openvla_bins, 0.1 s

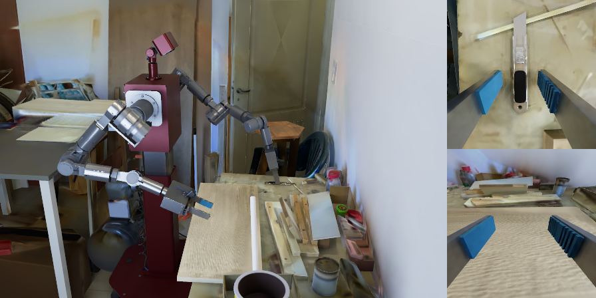R -59 226 1505, 92 40 5, -10 34 -94, 74. L 258 145 1967, 26 92 29, -5 31 -95, 49. Camera 842, 0 -94 -34

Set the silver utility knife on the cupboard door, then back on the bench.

128 128 128 128 128 128 255 128 131 129 128 127 128 146
